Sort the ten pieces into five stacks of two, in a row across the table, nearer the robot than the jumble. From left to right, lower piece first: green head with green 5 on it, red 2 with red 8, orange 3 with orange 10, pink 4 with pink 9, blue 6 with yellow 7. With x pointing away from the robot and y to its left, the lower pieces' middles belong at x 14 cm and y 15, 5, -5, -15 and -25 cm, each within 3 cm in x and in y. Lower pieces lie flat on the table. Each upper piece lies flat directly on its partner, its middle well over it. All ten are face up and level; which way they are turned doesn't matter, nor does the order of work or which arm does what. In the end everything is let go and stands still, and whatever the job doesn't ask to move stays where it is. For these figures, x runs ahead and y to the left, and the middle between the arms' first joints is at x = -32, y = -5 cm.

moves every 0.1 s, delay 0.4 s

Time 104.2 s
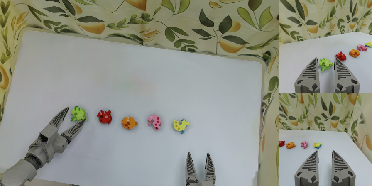C574 R553792273505549587600500495059e525733118 L440798311542554573587501450071e375748170

L488494478
L491497481
L493498483
L493496484
L494497485
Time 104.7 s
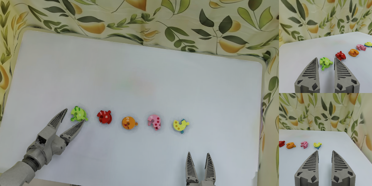C574 R553792273505549587600500495059e525733118 L438797308542554573587501450071e374747167

L495497488
L496497490
L497498492
L497499493
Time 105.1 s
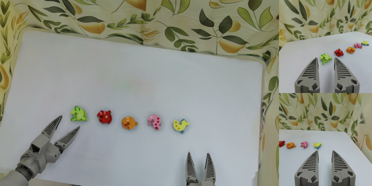C574 R553792273505549587600500495059e525733118 L435795302542554573587501450071e374741159

L497498494
L498498495
L498498495
L498498495
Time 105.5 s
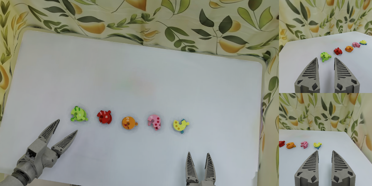C574 R553792273505549587600500495059e525733118 L433794298542554573587501450071e375738155

L499499497
hold
hold
hold
